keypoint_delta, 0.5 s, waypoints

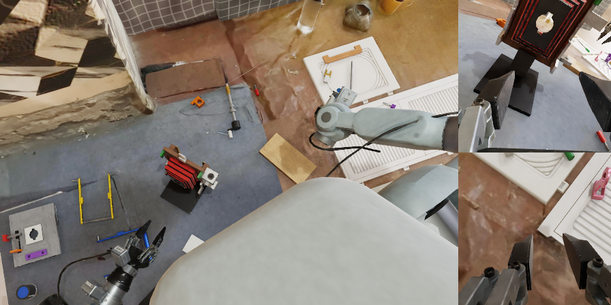R 327 1076 451, 21 88 42, 86 4 -51, 31. L -215 1048 87, 48 17 86, 81 -47 -36, 61. Camera 1202, 0 96 29, 100 0 0

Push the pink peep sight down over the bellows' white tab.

R587556511537499497529495472 L500500500496502502504498498
